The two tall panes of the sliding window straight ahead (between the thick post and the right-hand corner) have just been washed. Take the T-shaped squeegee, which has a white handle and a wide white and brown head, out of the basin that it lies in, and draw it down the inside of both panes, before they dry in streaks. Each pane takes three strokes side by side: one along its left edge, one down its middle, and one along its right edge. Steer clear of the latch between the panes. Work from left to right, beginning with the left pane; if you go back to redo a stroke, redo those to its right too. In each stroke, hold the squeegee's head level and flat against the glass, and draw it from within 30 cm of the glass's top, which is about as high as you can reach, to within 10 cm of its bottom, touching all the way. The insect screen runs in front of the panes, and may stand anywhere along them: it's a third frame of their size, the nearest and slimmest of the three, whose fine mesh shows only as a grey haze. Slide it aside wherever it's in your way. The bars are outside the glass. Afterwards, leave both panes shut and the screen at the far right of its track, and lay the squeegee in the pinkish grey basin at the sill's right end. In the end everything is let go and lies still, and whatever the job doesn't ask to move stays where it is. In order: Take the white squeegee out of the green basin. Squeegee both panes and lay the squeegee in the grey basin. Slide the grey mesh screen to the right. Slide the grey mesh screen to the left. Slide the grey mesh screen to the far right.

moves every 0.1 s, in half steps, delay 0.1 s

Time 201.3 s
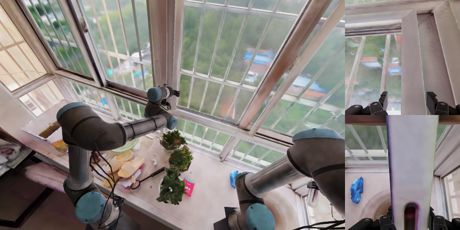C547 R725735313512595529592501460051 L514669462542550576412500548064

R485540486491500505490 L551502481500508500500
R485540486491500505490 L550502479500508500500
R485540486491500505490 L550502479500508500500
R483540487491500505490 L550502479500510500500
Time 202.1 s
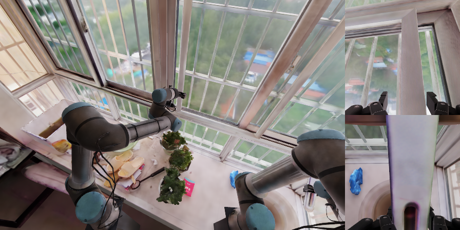C547 R722743310508597522592501460051 L525669458546550573416500554064

R485538488491500505490 L546500480
R485540488491500505490 L548500480500504500500
R485542486489500506490 L550500479
R483542487490500508490 L550502479500506500500
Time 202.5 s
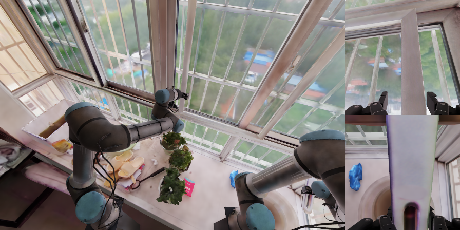C547 R721748308507598518592501460051 L530669456547550572416500555064

R483542487490500508490 L551502481
R486534490491500505490 L541502484
R486534490493500504490 L541502484
R486534490493500504490 L541502484
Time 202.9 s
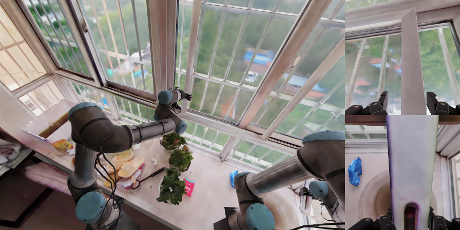C547 R719752307504599514592502460051 L535669453549550572417500556064

R485536488491500505490 L542502482
R485538488491498505490 L546502480
R485540486489498506490 L548502480
R485540486489500506490 L548502480
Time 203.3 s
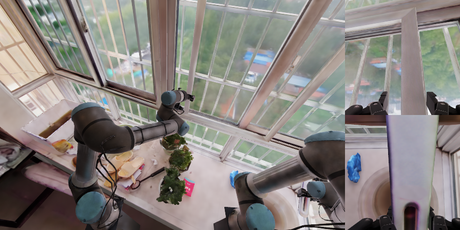C547 R718756305502599511592502461051 L541669451549550571418500557064

R483540487489500506490 L550502479
R483540487491500505490 L550500479
R486534490493500504490 L540500482
R486534490493500504490 L540502482
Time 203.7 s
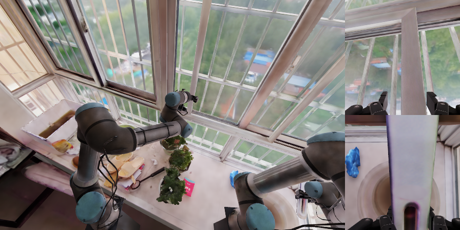C547 R716760304501600507592502461051 L546669449549550571418500557064

R485534488492500507490 L540502482
R485536488492500507490 L544502481
R483538487490500508490 L546502480
R485538486489500506490 L548502480
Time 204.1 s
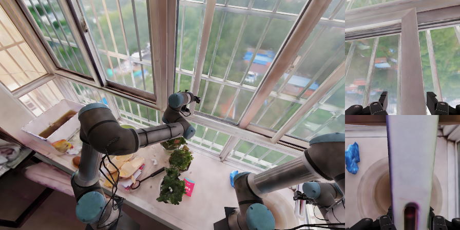C547 R715764302498600504592503460051 L550669447549550571418500557064

R487540485489500506490 L550502479
R487540485491500505490 L550502479
R485540486491500505490 L550502479
R488532489493500504490 L540502482
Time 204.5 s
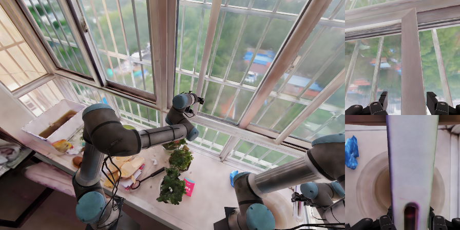C547 R714768301496600500592503460051 L556669445549550571418500557064

R486532490491500505490 L540502482
R486534490491500505490 L540502482
R485536488491500505490 L544502481
R485538488491500505490 L546502480
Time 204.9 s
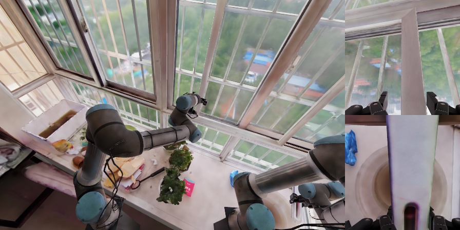C547 R712772299494600497592504460051 L560669443549550571418500557064

R485538486491500505490 L548502480
R485538486491498505490 L548502480
R485540486489498506490 L550502479
R485540486489498506490 L550502479
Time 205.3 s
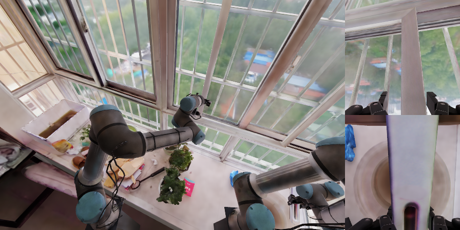C547 R711777298493599493592504460051 L566669441549550571418500557064

R488532489491500505490 L540502482
R488532489491500505490 L540502482
R488532489491500505490 L540502482
R487534487491500505490 L544502481
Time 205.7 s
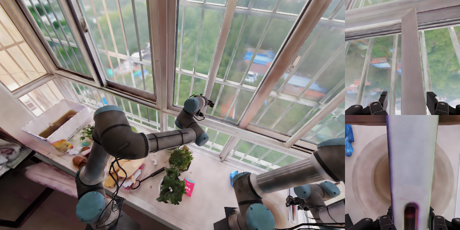C547 R709780296491599489592504460051 L570669439549550571418500557064

R487538487491500505490 L546502480
R487538485491500505490 L548500480
R487538485491500505490 L550502479
R485538486491500505490 L550502479
